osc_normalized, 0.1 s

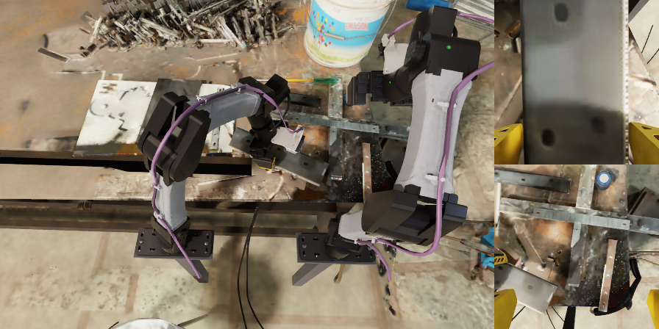R 272 -262 284, 47 2 -88, 2 -100 -1, 93. L 245 -55 67, -15 -38 -91, -91 41 -2, 74. Camera -197 25 803, 48 0 -88, 3 -100 1

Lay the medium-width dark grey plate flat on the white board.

[0.000, 0.000, 0.000, 0.000, 0.000, 0.000, -1.00, 0.000, 0.000, 0.000, 0.005, 0.001, 0.000, 0.28]
